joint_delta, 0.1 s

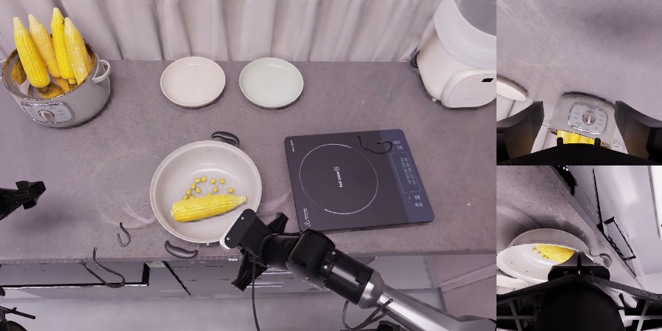R joints 54 76 -60 2 46 -2, 196 -22 134, 31 43 -85, -82 58 -1, 0. L joints 45 82 -65 -41 58 49, 323 449 155, 67 -12 -74, -11 96 -25, 81. Camera -2 -5 847, 48 -4 -88, -4 -100 2

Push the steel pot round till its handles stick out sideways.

R524545429498565499500 L504488486460551516499
